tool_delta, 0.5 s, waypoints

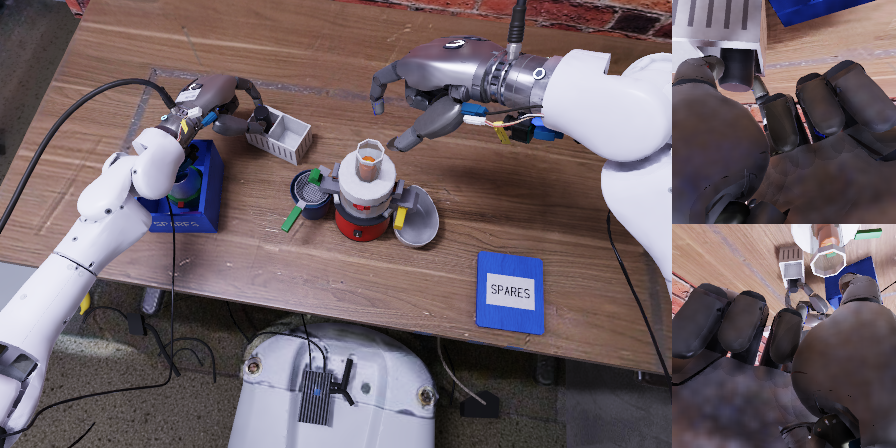R 71 509 335, -33 94 -8, 28 1 -96, 43, tips -54 -137 232, -52 -188 233, -20 -138 138, 3 -141 131, 16 -149 122. L -144 741 508, 48 87 12, -24 0 97, 27, tips -69 154 211, -69 191 214, -36 150 119, -14 155 117, 2 161 108. Camera 810, 0 93 36, 100 0 0

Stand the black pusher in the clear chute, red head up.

R500500500500500500503t500500500i500501500r500500500 L485499476500500500473t500499500i500499500l500500500
